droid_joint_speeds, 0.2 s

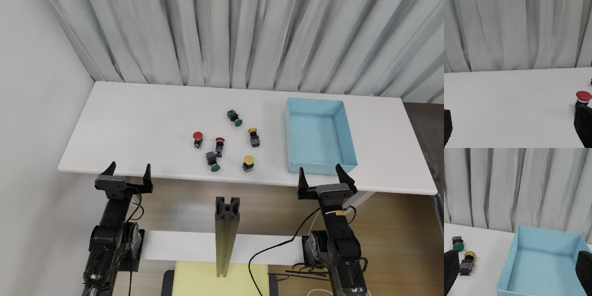R joints 6 -1 1 -1 6 -4, 183 -276 234, 99 11 -1, 11 -99 8, 101. L joints -2 -1 2 7 13 -7, 184 289 205, 99 -2 -14, -2 -100 -2, 101. Camera -184 7 922, 53 1 -85, 4 -100 1

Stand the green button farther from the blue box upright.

[0.08, 0.20, -0.13, 0.01, 0.03, 0.00, 0.00, -0.11, 0.25, -0.14, 0.02, 0.00, -0.02, 0.00]
